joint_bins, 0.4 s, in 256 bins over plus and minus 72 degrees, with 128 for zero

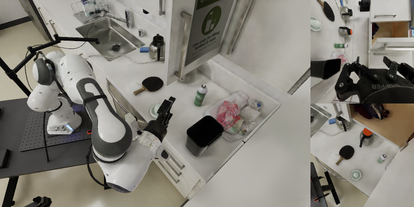R joints -21 36 -51 -79 106 61 -18, 584 -357 440, 65 75 -9, 6 6 100, 88. Camera 435 -736 980, 13 59 -79, 98 -21 0

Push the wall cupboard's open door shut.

145 117 125 114 123 139 124 255
